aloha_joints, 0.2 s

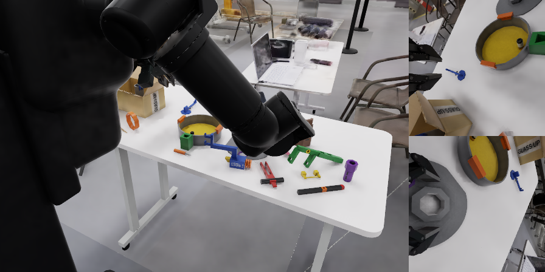R joints -31 -31 45 -68 -21 21 31, 533 -152 30, 42 57 -71, 80 -59 0, 80. L joints -90 54 -117 -111 -42 13 -48, 509 195 187, 57 -5 -82, -32 90 -28, 23. Camera -345 -555 631, 70 48 -52, 56 -83 -1
[-1.570, 0.944, -2.048, -1.943, -0.727, 0.220, -0.833, 0.21, -0.534, -0.542, 0.786, -1.189, -0.358, 0.371, 0.548, 0.75]

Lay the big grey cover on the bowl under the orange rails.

[-1.570, 0.944, -2.048, -1.943, -0.727, 0.220, -0.833, 0.21, -0.547, -0.516, 0.794, -1.143, -0.349, 0.352, 0.549, 0.75]
